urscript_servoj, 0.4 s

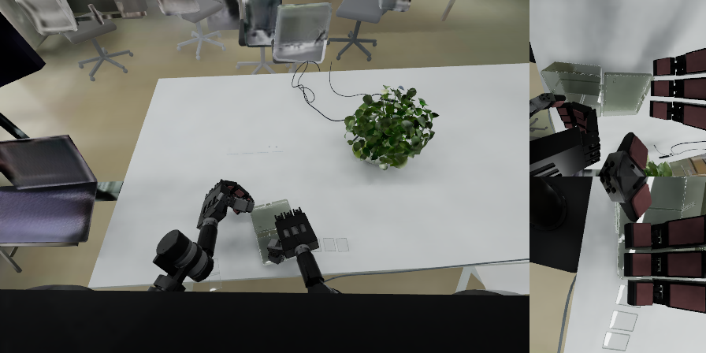R joints 95 -112 -99 -47 34 -14 -63, 420 -54 36, 16 72 -67, 68 -58 -46, 8, tips -18 94 159, -33 96 127, -37 117 105, -35 139 83. L joints 76 103 108 68 64 -27 74, 539 77 139, 61 -78 12, -45 -22 86, 59, tips -23 -98 157, -25 -155 168, -28 -181 147, -27 -199 118. Torso joints 13. Base. Camera 110 -2 933, 57 3 -82, 2 -100 -2
servoj([1.6611, -1.9553, -1.7197, -0.8150, 0.5890, -0.2433, -1.0997]) # right
rq_move(238) # right
set_thumb([-0.018, 0.094, 0.159]) # right
set_index([-0.033, 0.096, 0.127]) # right
set_middle([-0.037, 0.117, 0.105]) # right
set_ring([-0.035, 0.139, 0.083]) # right
servoj([1.3327, 1.8061, 1.8765, 1.1864, 1.1114, -0.4699, 1.2844]) # left
rq_move(131) # left
set_thumb([-0.023, -0.098, 0.157]) # left
set_index([-0.025, -0.155, 0.168]) # left
set_middle([-0.028, -0.181, 0.147]) # left
set_ring([-0.027, -0.199, 0.118]) # left
set_torso([0.013])
set_base([0.000, 0.000, 0.0000])

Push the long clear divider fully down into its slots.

servoj([1.6631, -1.9524, -1.7199, -0.8171, 0.5926, -0.2394, -1.1017]) # right
rq_move(240) # right
set_index([-0.032, 0.097, 0.127]) # right
set_middle([-0.036, 0.116, 0.104]) # right
set_ring([-0.035, 0.138, 0.082]) # right
rq_move(132) # left
set_thumb([-0.023, -0.099, 0.156]) # left
set_index([-0.025, -0.154, 0.168]) # left
set_ring([-0.027, -0.199, 0.119]) # left
set_base([0.000, 0.000, 0.0002])
